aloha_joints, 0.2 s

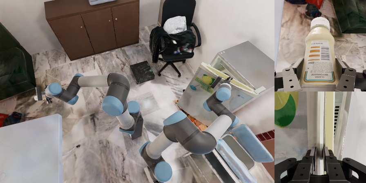R joints -169 -69 93 -174 -76 -97, 716 89 264, 77 39 -50, 45 20 87, 11. L joints -39 -83 108 -157 -92 -37, -578 566 213, -50 46 -74, 18 89 43, 49. Camera -158 -186 1177, 20 45 -87, 91 -41 0
[-0.689, -1.456, 1.882, -2.738, -1.604, -0.643, 0.57, -2.942, -1.201, 1.629, -3.038, -1.335, -1.685, 0.13]

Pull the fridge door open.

[-0.855, -1.520, 1.922, -2.724, -1.594, -0.789, 0.10, -3.037, -1.278, 1.722, -3.005, -1.118, -1.826, 0.00]
